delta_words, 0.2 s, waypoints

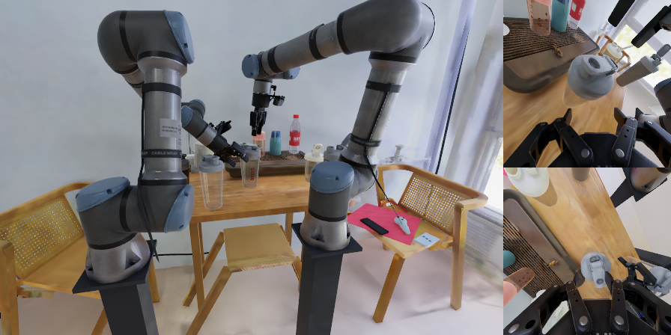R 22 208 1022, -13 99 -3, -38 -8 -92, 57. L -44 324 949, 69 69 21, 64 -45 -62, 88. Camera 455, 0 34 94, 100 0 0

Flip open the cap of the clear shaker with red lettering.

R left 42 down 2 near 9 tipaway 4 ccw 12 tipleft 2 open 1 L left 17 down 13 away 28 tipaway 23 cw 11 tipright 3
